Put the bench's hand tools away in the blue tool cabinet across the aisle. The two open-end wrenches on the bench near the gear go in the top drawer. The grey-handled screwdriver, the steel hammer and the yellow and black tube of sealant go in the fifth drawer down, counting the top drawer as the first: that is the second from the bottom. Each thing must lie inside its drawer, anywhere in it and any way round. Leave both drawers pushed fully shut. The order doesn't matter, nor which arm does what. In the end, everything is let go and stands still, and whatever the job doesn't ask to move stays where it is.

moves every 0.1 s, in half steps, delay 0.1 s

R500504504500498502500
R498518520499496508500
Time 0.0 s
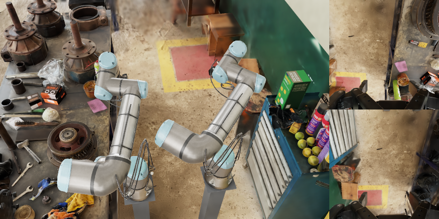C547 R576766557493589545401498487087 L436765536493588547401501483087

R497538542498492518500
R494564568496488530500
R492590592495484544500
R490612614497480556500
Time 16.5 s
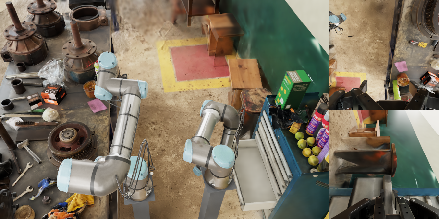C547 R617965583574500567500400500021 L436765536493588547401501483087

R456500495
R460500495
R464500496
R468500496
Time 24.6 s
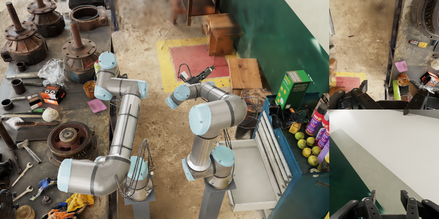C547 R568766582573473563528428437056 L437765536493588547401501483087

R478354499517498506500
R476350499517498506500
R476346499517498508500
R474330499519498508500
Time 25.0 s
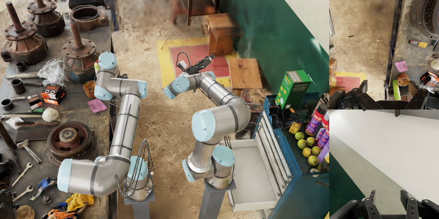C547 R565747582573470561530434431056 L437765536493588547401501483087

R472316498521498509500
R478356497517498506500
R476350497519498506500
R476346497519498508500
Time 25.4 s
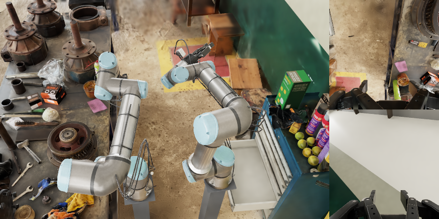C547 R561725581574467559533441426056 L437765536493588547401501483087

R474330499521498509500
R472316498523498509500
R478356501517498506500
R476356501517498506500
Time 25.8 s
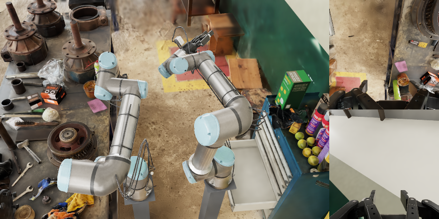C547 R558705581574464557535449422056 L437765536493588547401501483087

R476352501517498508500
R478362501515498508500
R480374501515500506500
R484410500509500505500
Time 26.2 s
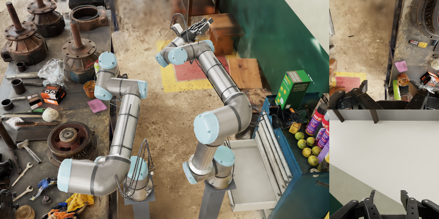C547 R556690581575463555537454419056 L437765536493588547401501483087

R490444501508500503500
R494468501
R496484501
R498492502
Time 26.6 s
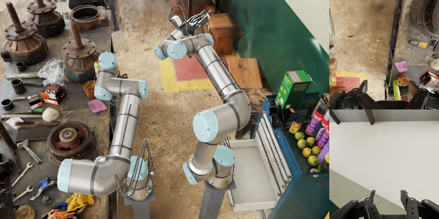C547 R555684581575462554538457418056 L437765536493588547401501483087

R498496502
hold
hold
hold
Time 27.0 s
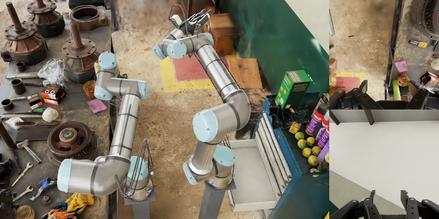C547 R555683581575462554538458418056 L436765536493588547401501483087

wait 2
L492498503498498500500
L471492508496490500500
L435484518492478499500
L390474528486466498500
L338470534480452496500
L286472534475438493500
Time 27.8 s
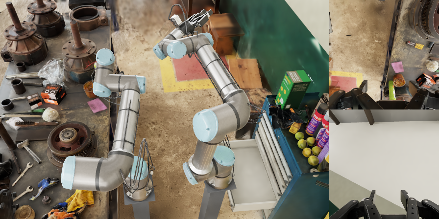C547 R555683581575462554538458418056 L425762540488591541405501470087

L235478525471428488500
L280486515477442491500
L246498496477436487500
L216514468478432485500
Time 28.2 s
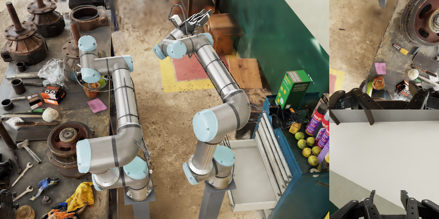C547 R555683581575462554538458418056 L400760542483594528414500449087

L268514467481446488500
L232530438482440484500
L301526447487456488500
L267538416486448484500
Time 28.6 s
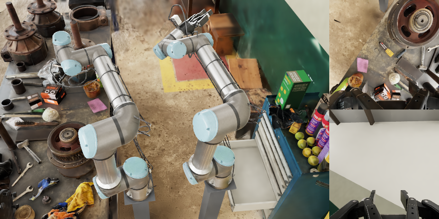C547 R555683581575462554538458418056 L370762538483597516429500429087

L247552383486442482500
L293544399488454484500
L284554374490450483500
L298558362490454483500
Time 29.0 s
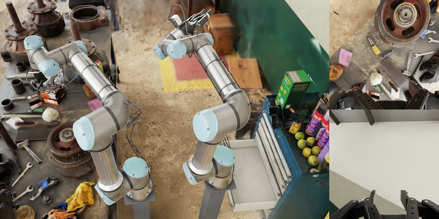C547 R555683581575462554538458418056 L343767526487599508446500416087

L314558360492456483500
L350550378494464487500
L398536415497476492500
L440522446499486494500
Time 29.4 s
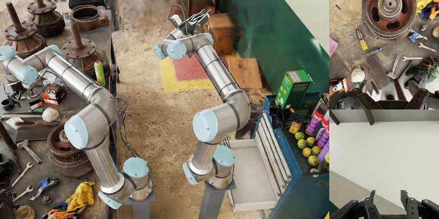C547 R555683581575462554538458418056 L322774511492600503461500408087

L469512472498492498500
L486506486
L493504495
L496502498
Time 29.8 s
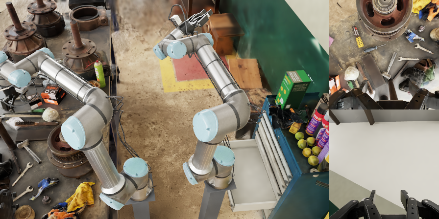C547 R555683581575462554538458418056 L319775508493600502464500407087

hold
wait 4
L496510503502502500500
L478540511502506500500
L455584523504512500500
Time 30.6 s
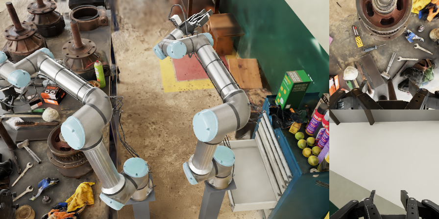C547 R555683581575462554538458418056 L317777508493600502463500407087

L432640532504520502500
L413692537505526505500
L403738536505532507500
L422696526505528505500
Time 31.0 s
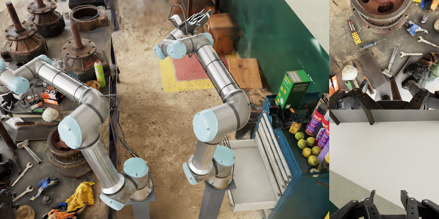C547 R555683581575462554538458418056 L308796512492600505455501411087

L427720521505530507500
L434734512505532507500
L441756505505534507500
L456706500503528506500
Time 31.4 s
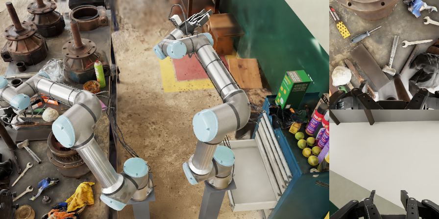C547 R555683581575462554538458418056 L300820514490599508445501417087

L467704492503528506500
L477688487503526506500
L486672484503524506500
L492638485501518504500
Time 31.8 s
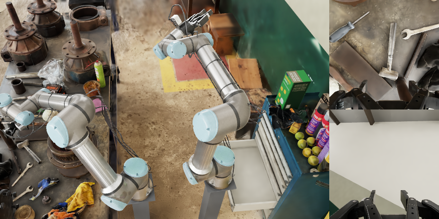C547 R555683581575462554538458418056 L296844514488599511436500423087

L498596488502512502500
L501558492500508502500
L502532496
L502516498
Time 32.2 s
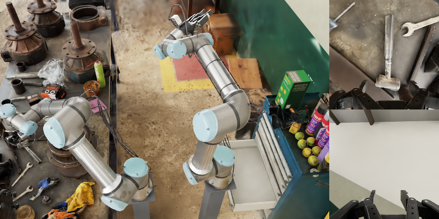C547 R555683581575462554538458418056 L295854512487599512432500427087

L502508498
L502506498
hold
hold
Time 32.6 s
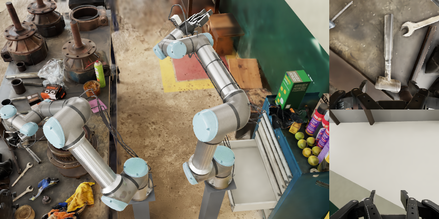C547 R555683581575462554538458418056 L295856512487598511431500427087

hold
hold
hold
hold
L500506500502500500460
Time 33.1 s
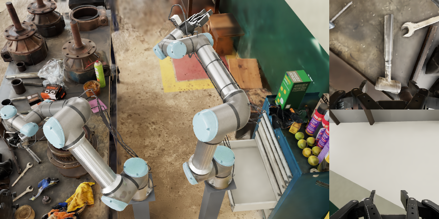C547 R555683581575462554538458418056 L296856512487599511431499427087

L500512498502500500460
L500520496502500500460
L501526494
L501528494500500500474
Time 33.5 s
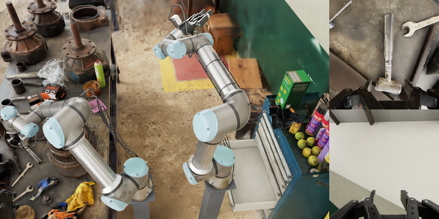C547 R555683581575462554538458418056 L296857512487598512431500427057

L503528494500500500490
L503528494
L503526492
L503524492
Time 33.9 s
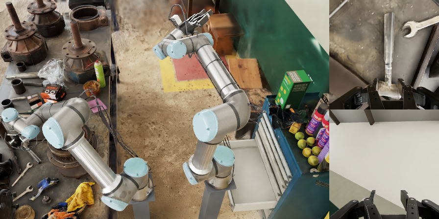C547 R555683581575462554538458418056 L296861511487598512431500427046

L505524493
L505524493
L505524493
L505524493
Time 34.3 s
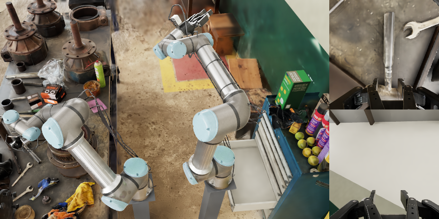C547 R555683581575462554538458418056 L297864511487598512431500427046

L505524493
L505520493
L505518493
L503514494
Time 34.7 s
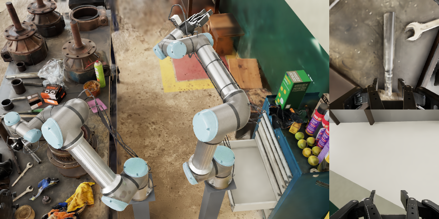C547 R555683581575462554538458418056 L297866510487598512431500427046

L502512496
L500508498
L500506498
L500506498
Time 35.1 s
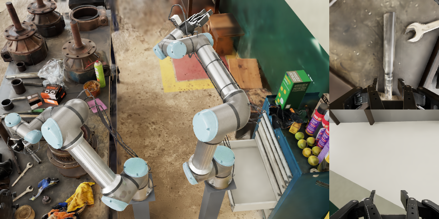C547 R555683581575462554538458418056 L298867509487598512431500427046

L500506498
L500506498
L500506500
L500504500
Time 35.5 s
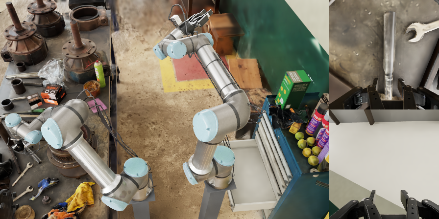C547 R555683581575462554538458418056 L298868509487598512431500427046

L500504500
L500504500
L500504500
L500504500
L500504500
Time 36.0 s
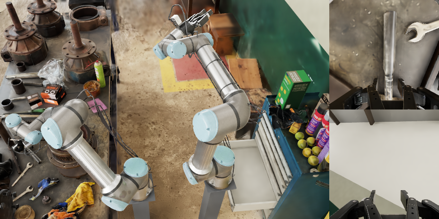C547 R555683581575462554538458418056 L298869509487598512431500427046

L500504500
L500504500
L500504500
L500504500
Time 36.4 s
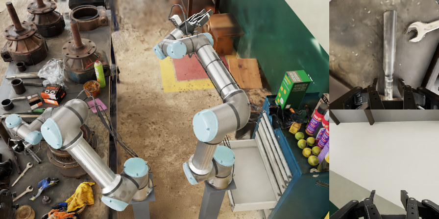C547 R555683581575462554538458418056 L297869510487598512431500427046

L500506498
L500506498
L500508498
L500500500
hold
L500498500
L502496500
hold
L502494498
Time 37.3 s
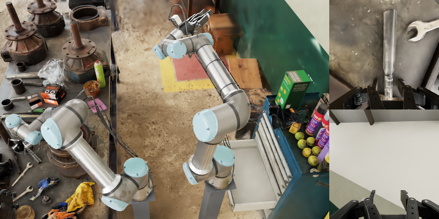C547 R555683581575462554538458418056 L297869510487598512431500427047

L502490498
L502488498
L500490498
L500490500
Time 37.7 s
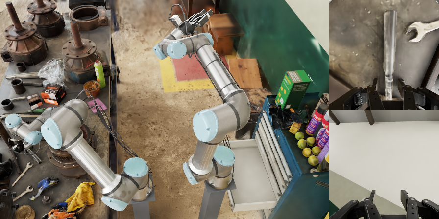C547 R555683581575462554538458418056 L298869509487598512431500427047

L500492500
L500492500
L498494500
L498494500
L498496500
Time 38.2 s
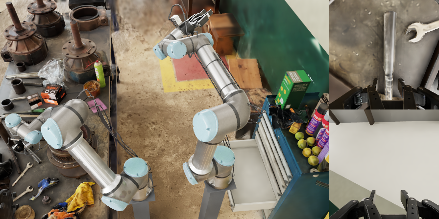C547 R555683581575462554538458418056 L298868509487598512431500427047

hold
hold
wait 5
L502502500500500500460
L502502500500500500460
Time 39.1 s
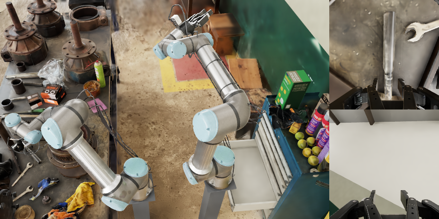C547 R555683581575462554538458418056 L297868509487598512431500427046

L502502500500500500460
hold
L502502498500500498469
L502502498500500498481
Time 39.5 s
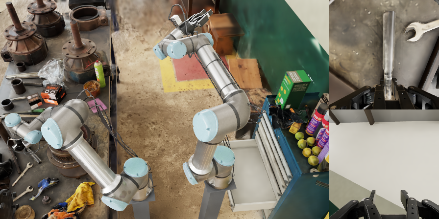C547 R555683581575462554538458418056 L297867509487598512431500427020

L502502498500500498481
L502502498500500498481
hold
hold
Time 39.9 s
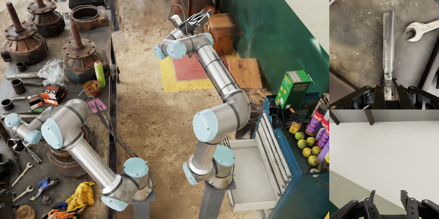C547 R555683581575462554538458418056 L297867509487598512431500427020

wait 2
L516482502
L528462503
L549430528
L564400552
L570388585
L573384612500500498490
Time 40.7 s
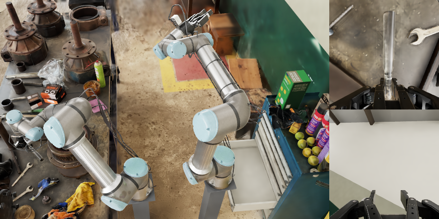C547 R555683581575462554538458418056 L303859513488598512431500427020

L555412596
L553412607
L550410615500500498490
L554404630
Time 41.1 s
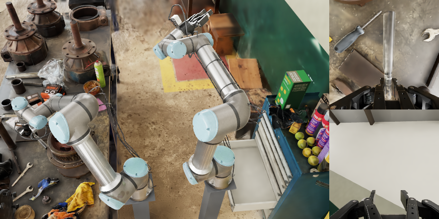C547 R555683581575462554538458418056 L310849525489599512431501427020

L559396642500500496490
L546416613
L548414615
L550412619
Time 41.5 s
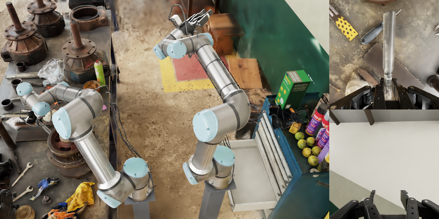C547 R555683581575462554538458418056 L317838540490599512431502427020

L556404632500500498490
L561396643
L548416613
L548414615500500498490
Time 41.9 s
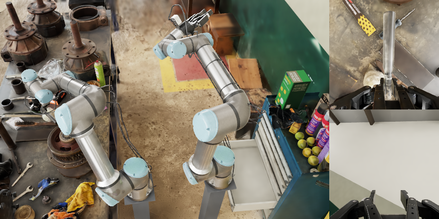C547 R555683581575462554538458418056 L323827556491599512431503427020

L550414619
L554410630500500496490
L559402640
L547424611
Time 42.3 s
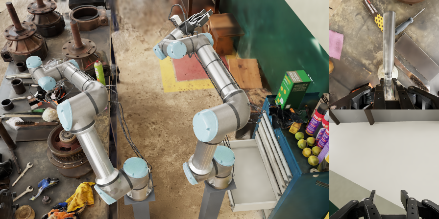C547 R555683581575462554538458418056 L329817570492599512431503427020

L541436594
L535446577
L524462553
L516474536
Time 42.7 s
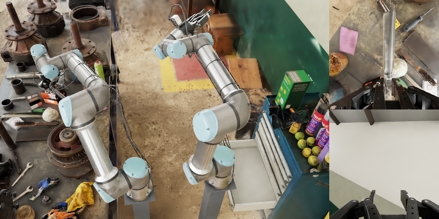C547 R555683581575462554538458418056 L334809581493599512431504427020

L509484521
L505492511
L503496506
hold
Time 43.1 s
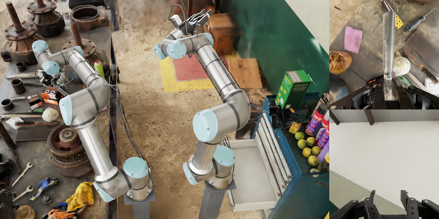C547 R555683581575462554538458418056 L335807584493599512431504427020

hold
L498502498
L499502496
L520512515498500498490
L581538565
L672576626497500494490
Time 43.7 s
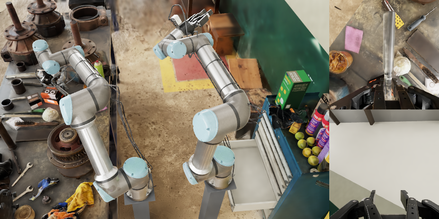C547 R555683581575462554538458418056 L336808585493599512432504427020

L662572621
L748602660497500494490
L698580622
L778606642
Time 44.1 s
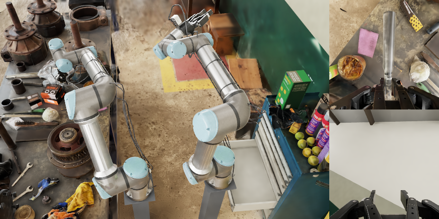C547 R555683581575462554538458418056 L359818602496599511432505427020

L721584604
L790606611497500496490
L726582579
L775596577
